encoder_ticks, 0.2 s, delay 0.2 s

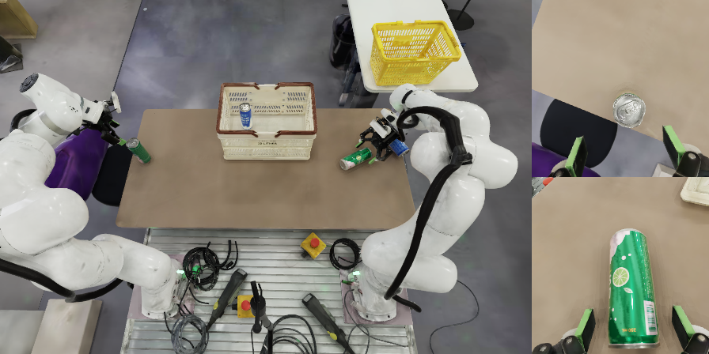R joints -21 24 5 -111 30 99 -146, 485 -408 25, -35 63 -70, 88 48 -1, 88. L joints -17 -14 41 -128 -10 120 89, 479 568 188, 15 -27 -95, -87 -50 0, 87. Camera -150 -16 1088, 45 2 -90, 1 -100 -2
1811,2327,2110,781,2388,3177,389,88,1851,1886,2513,591,1940,3418,3061,87

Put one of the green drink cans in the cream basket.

1811,2328,2111,780,2390,3180,388,43,1851,1886,2513,591,1940,3418,3061,88
